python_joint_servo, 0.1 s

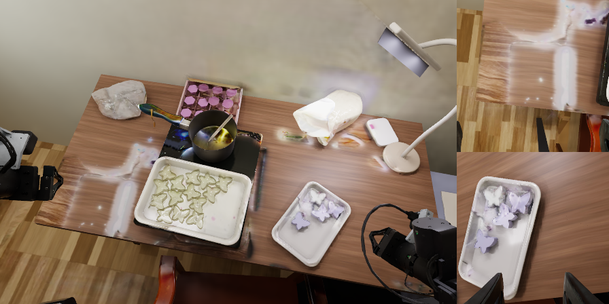R joints 17 48 50 -58 3 42, 215 -343 180, 56 11 -82, -33 -88 -35, 45. L joints 13 76 98 -85 6 12, 269 446 302, 46 1 -89, 0 -100 0, 98. Camera 16 32 913, 50 1 -87, 5 -100 2
right.servo_j([0.297, 0.840, 0.876, -1.008, 0.051, 0.731])
right.gripper.move(0.045)
left.servo_j([0.230, 1.329, 1.707, -1.475, 0.097, 0.201])
left.gripper.move(0.098)

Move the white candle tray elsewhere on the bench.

right.servo_j([0.477, 0.776, 0.727, -0.913, 0.174, 1.059])
right.gripper.move(0.039)
